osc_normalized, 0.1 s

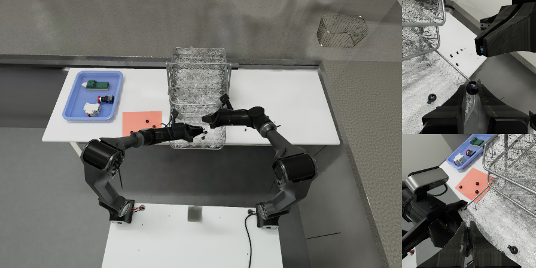R 331 -33 211, 24 86 -45, 75 -46 -48, 2. L 306 -12 160, 32 -91 -28, -73 -42 53, 14. Camera -161 -27 978, 48 1 -88, 3 -100 0

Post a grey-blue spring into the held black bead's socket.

[-0.016, 0.000, -0.023, 0.000, 0.000, 0.000, 1.00, 0.000, 0.003, -0.001, -0.002, -0.001, 0.005, 1.00]
